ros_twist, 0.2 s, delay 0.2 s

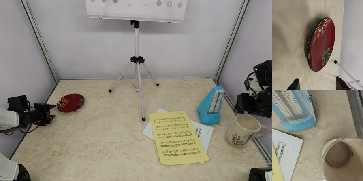R 238 -409 211, 46 -8 -88, -21 -98 -2, 56. L 377 439 75, 81 -22 -55, 53 -14 84, 47. Camera -181 6 666, 77 1 -64, 0 -100 -1

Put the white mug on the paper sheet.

right_twist: {linear: {x: 0.002, y: 0.000, z: 0.002}, angular: {x: 0.00, y: -0.01, z: -0.02}}
right_gripper: {position: 0.056}
left_twist: {linear: {x: 0.000, y: 0.000, z: 0.000}, angular: {x: 0.00, y: 0.00, z: 0.00}}
left_gripper: {position: 0.047}
